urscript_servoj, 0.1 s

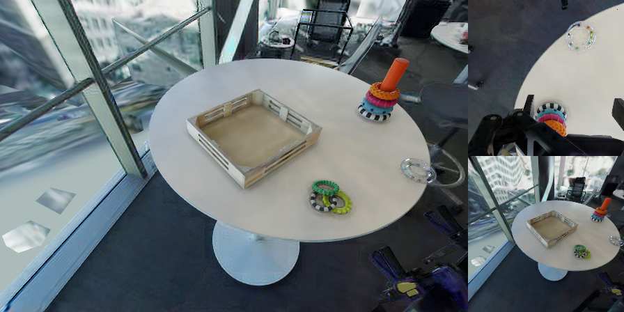R joints -10 -18 -11 -140 -5 125 -3, 422 -169 287, 5 -4 -100, 23 97 -3, 88. Camera 290 524 479, 60 -34 -73, -48 -88 1
servoj([-0.1723, -0.3198, -0.1942, -2.4372, -0.0871, 2.1833, -0.0542])
rq_move(1)

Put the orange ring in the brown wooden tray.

servoj([-0.1701, -0.2957, -0.1736, -2.4208, -0.1144, 2.1891, -0.0319])
rq_move(21)
